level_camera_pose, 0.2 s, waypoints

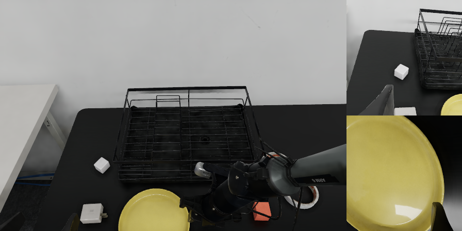R 33 614 226, -40 92 6, 91 40 -10, 31. L -240 431 157, 11 33 94, 99 -10 -8, 100. Camera 679, -3 73 68, 100 4 0
R508654307460592506591540490031 L440608289511533594599490492100

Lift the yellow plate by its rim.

R507654306460591504591540489031
